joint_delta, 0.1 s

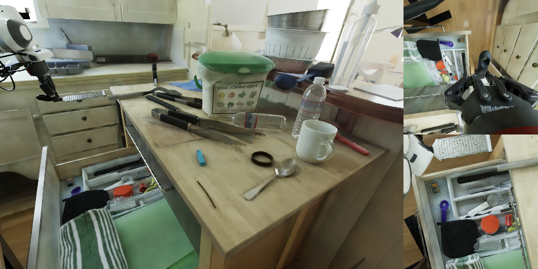R joints 50 11 -1 -133 -19 152 84, 382 410 8, 22 2 -97, 32 94 10, 27. Camera 197 -636 312, 66 59 -48, 68 -73 4

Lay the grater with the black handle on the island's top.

R475492499562540424423474
